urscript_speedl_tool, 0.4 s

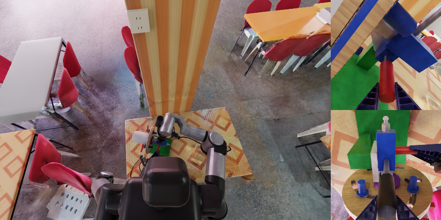R -59 1039 341, -15 99 4, -23 0 -97, 22. L -85 1203 280, 36 15 92, 73 -66 -18, 21. Camera 1314, -2 88 48, 100 2 0

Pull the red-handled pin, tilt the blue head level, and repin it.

speedl(in_tool([-0.015, 0.001, 0.001, 0.02, 0.07, 0.00]), a=5) # right
rq_move(228) # right
speedl(in_tool([-0.003, 0.003, 0.000, 0.00, 0.00, 0.00]), a=5) # left
rq_move(224) # left
